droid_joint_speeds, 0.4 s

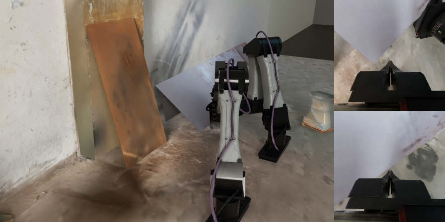R joints -40 114 17 78 -1 -1, 287 -470 4, 73 -60 -32, -63 -77 0, 0. L joints -65 128 69 33 -13 -5, 266 -266 24, 57 -71 -42, -78 -62 -1, 0. Camera -260 922 631, 50 -78 -39, -84 -54 -1

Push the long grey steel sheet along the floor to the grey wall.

[0.00, 0.00, 0.00, 0.00, 0.00, 0.00, 1.00, -0.01, 0.04, 0.02, 0.02, -0.01, 0.01, 1.00]
